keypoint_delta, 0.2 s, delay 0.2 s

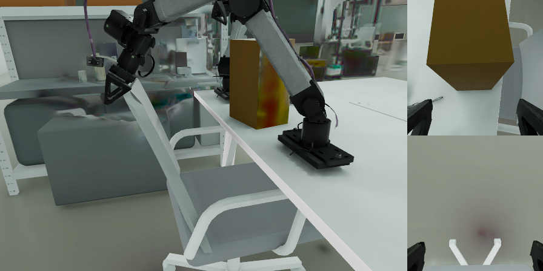R -266 166 760, -56 81 -14, -24 0 97, 89. L 112 -24 1070, 28 70 -66, -92 0 -40, 72. Camera 302, -1 36 93, 100 3 0

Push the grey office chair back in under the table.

R538513511535518500539525510 L500500500496500498504500502
